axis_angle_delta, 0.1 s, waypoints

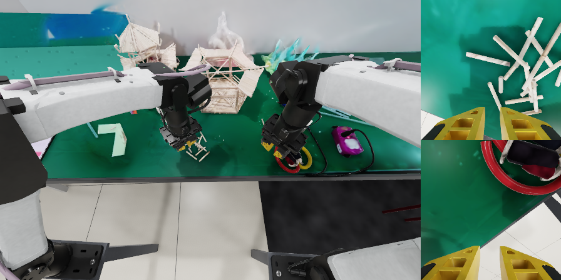R 287 -230 93, -4 5 -100, -68 -73 -1, 15. L 316 28 55, -1 1 -100, 57 -82 -1, 11. Camera 60 -78 528, 50 5 -86, 5 -100 -3

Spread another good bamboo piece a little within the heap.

right position: -0.3 -0.3 0.9; rotation: -0.09 -0.71 0.70 2.5; gripper: 1.4
left position: 0.1 -0.7 -0.8; rotation: -0.40 -0.63 0.66 1.4; gripper: 1.1
